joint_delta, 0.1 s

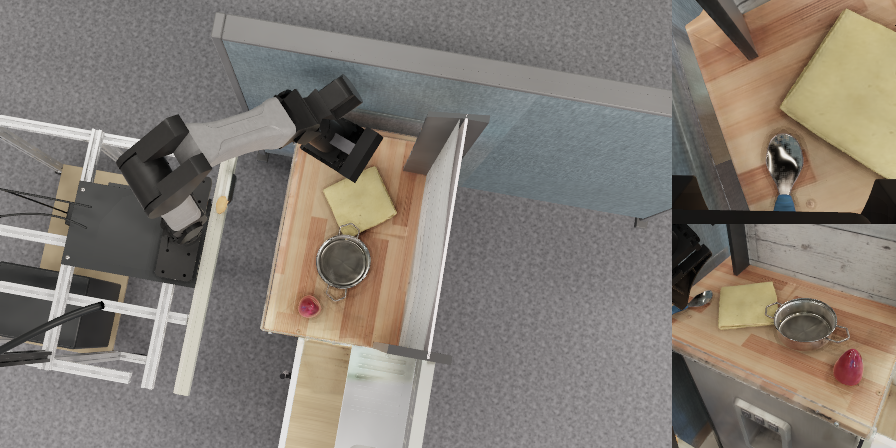R joints 42 92 52 -32 18 64, 245 202 37, 44 -3 -90, -38 -91 -16, 36. Camera 312 -144 1479, -2 13 -99, 98 18 0

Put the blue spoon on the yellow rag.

R491520484553491485501
